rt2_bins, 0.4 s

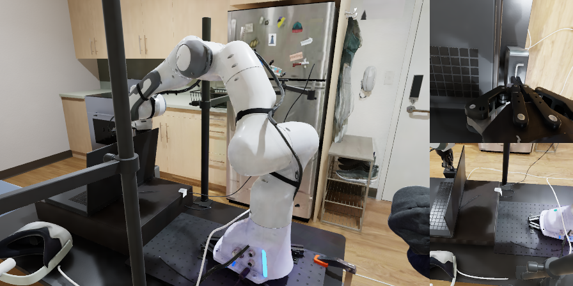R 649 -259 122, 0 1 -100, 1 -100 -1, 3. Camera -149 623 574, 43 -85 -30, -89 -45 0

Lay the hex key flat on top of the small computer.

0 127 128 125 128 128 128 254
